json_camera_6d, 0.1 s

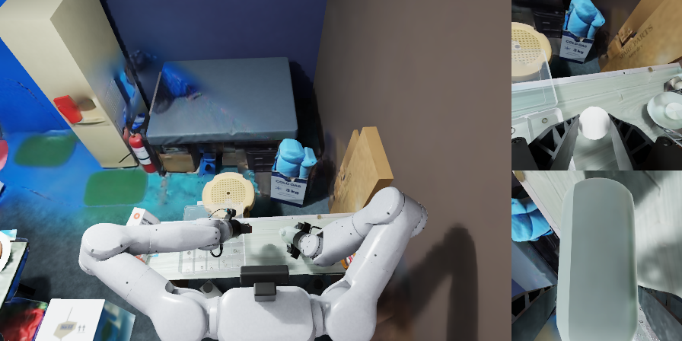R 147 269 1238, -29 4 96, -40 90 -16, 70. L -40 228 1204, 45 8 89, 89 -2 -45, 30. Camera 1284, -2 -57 -82
{"right": {"position": [0.147, 0.269, 1.238], "rotation": [0.870, 0.428, 0.246, -0.400, 0.903, -0.157], "gripper": 0.070}, "left": {"position": [-0.040, 0.228, 1.204], "rotation": [0.015, -0.997, 0.082, 0.894, -0.024, -0.447], "gripper": 0.030}}

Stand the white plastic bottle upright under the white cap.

{"right": {"position": [0.150, 0.268, 1.235], "rotation": [0.774, 0.534, 0.340, -0.506, 0.845, -0.174], "gripper": 0.029}, "left": {"position": [-0.006, 0.226, 1.196], "rotation": [0.038, -0.994, 0.104, 0.917, -0.007, -0.398], "gripper": 0.000}}
